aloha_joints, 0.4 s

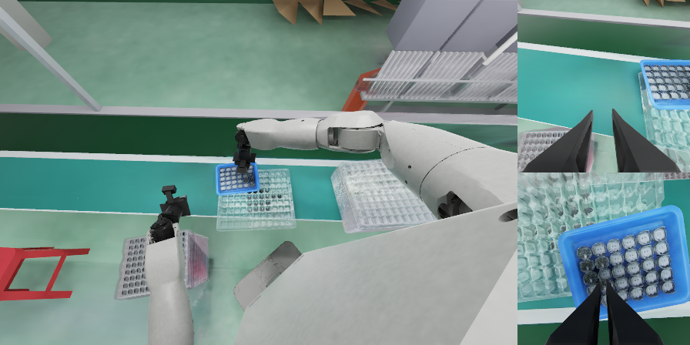R joints -45 -36 74 64 16 24 70, 555 -190 87, -26 24 -94, 68 73 0, 8. L joints 1 19 -20 -90 8 34 15, 592 118 143, 65 -39 -65, -52 -86 0, 28. Torso joints -158. Base. Head -38 63. Camera 185 10 900, 35 -27 -90, -62 -78 -1
[0.019, 0.328, -0.345, -1.573, 0.143, 0.597, 0.259, 0.32, -0.792, -0.630, 1.299, 1.116, 0.281, 0.416, 1.215, 0.09, -0.158, 0.000, 0.000, 0.000, -0.660, 1.102]

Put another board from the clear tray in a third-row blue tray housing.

[0.019, 0.328, -0.345, -1.573, 0.143, 0.597, 0.259, 0.33, -0.792, -0.626, 1.299, 1.113, 0.286, 0.418, 1.214, 0.00, -0.158, 0.000, 0.000, 0.000, -0.660, 1.103]
